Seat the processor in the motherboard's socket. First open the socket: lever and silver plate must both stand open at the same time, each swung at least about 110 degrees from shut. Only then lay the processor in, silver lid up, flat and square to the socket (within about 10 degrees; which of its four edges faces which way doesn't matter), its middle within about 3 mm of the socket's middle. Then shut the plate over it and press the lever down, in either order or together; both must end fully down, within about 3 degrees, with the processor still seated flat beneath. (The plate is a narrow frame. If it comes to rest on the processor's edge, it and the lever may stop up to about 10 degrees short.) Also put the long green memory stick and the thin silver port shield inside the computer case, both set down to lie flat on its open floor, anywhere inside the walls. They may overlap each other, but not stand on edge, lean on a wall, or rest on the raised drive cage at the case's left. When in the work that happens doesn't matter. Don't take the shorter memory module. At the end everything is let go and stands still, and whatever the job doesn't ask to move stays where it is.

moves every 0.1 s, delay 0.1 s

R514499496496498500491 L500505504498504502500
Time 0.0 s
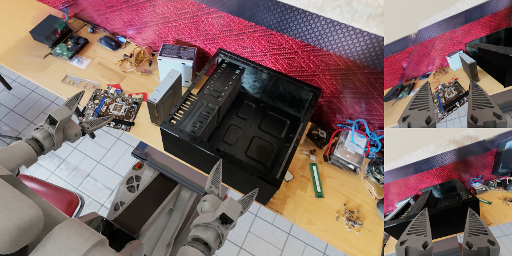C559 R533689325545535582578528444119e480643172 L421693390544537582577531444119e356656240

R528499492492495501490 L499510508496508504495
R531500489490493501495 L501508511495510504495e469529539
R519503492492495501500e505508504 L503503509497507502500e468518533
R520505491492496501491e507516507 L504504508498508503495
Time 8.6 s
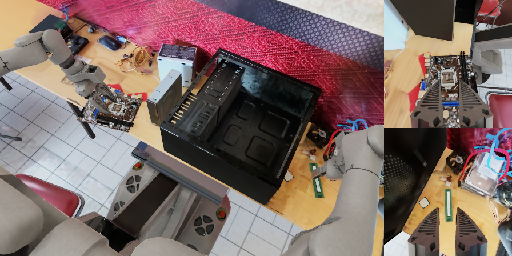C559 R611726337502598518600499492054e554639266 L417735416536593490474500403053e337631361

L511482502505500515500
L513483502505500512500e522482523
L513480506505500510500
L510480513505499505500
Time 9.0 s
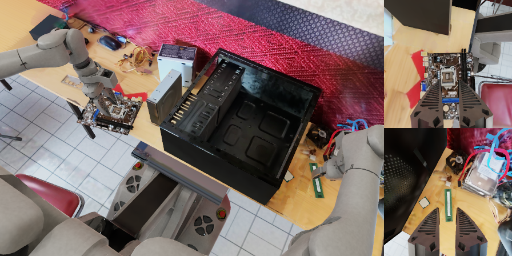C559 R611726337502598518600499492054e554639266 L418734413514599493473497404052e344628367

L509482514504499500500
L503494505502499499514
L501499500500500500517
L501500499500500500510
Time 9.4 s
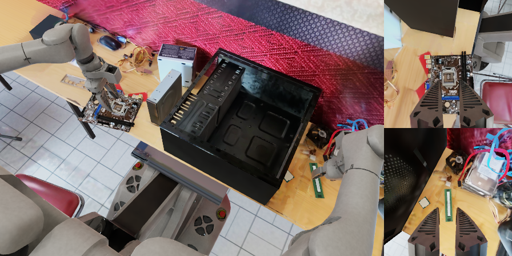C559 R611726337502598518600499492054e554639266 L420729416512599497474500403060e346625370

hold
hold
hold
hold
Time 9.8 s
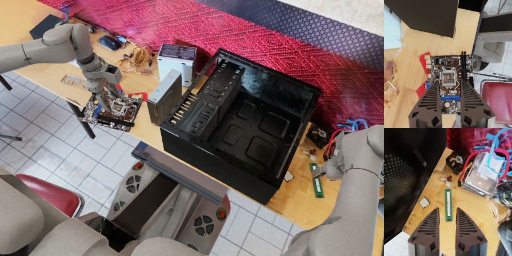C559 R611726337502598518600499492054e554639266 L420729416512599497474501403064e346624370

L499502500498500492500
L499505500496500485500
L491508501497500491500
L491508499497500493500
L497505499496500489500
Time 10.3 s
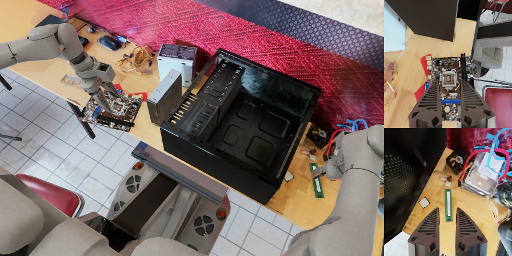C559 R611726337502598518600499492054e554639266 L421730416526596493474500403064e341622366

L494506501497500489500
L494507501497500489500
L496506501497500488500
L496505502497500489500
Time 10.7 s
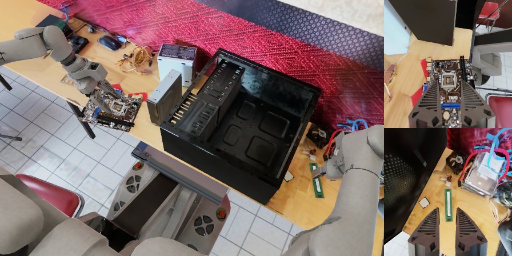C559 R611726337502598518600499492054e554639266 L420731416542590489474500403064e338621363

L496503501499500494500
L497502500
L499502499
hold
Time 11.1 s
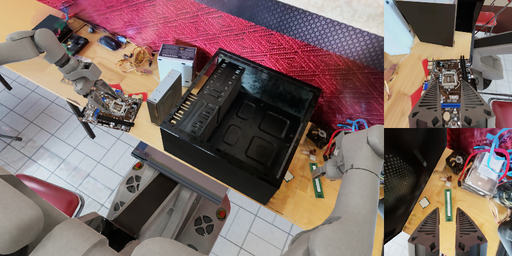C559 R611726337502598518600499492054e554639266 L419732417549587488475500403064e337621362

hold
hold
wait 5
L499501499500501500500
L499502499500503500500
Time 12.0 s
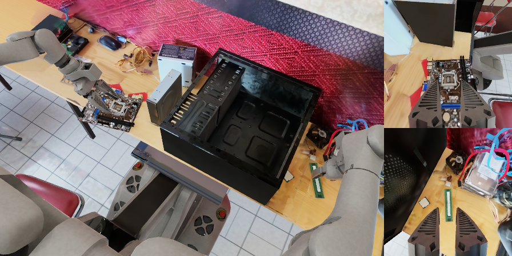C559 R611726337502598518600499492054e554639266 L419733416549586487474500403064e337621362

L498502499
hold
L499500501500500501485
L499500501500500501485
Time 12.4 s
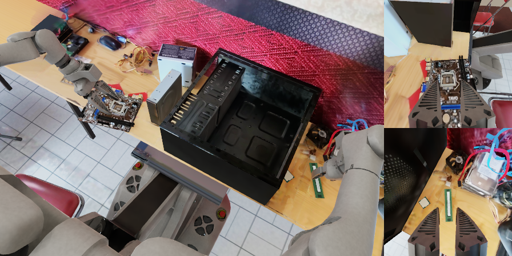C559 R611726337502598518600499492054e554639266 L420733416549586486472500404061e337622362

L498500501500500501492
L498500501500500500492
L499500501500499500492
L499500501
